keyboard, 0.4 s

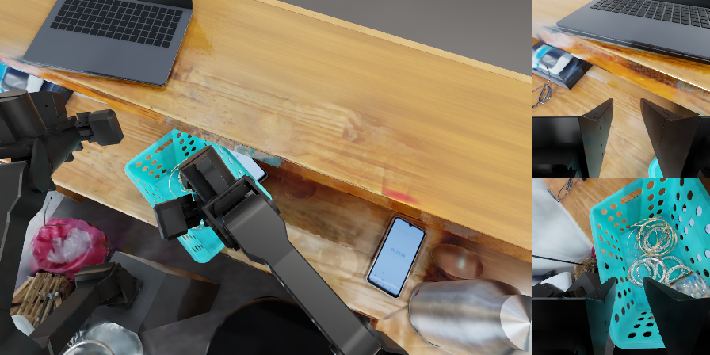R -137 603 169, -53 80 29, 82 38 43, 31. L -372 558 333, -10 61 79, 99 -2 14, 31. Camera 779, 0 94 35, 100 0 0

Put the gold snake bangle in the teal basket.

esc
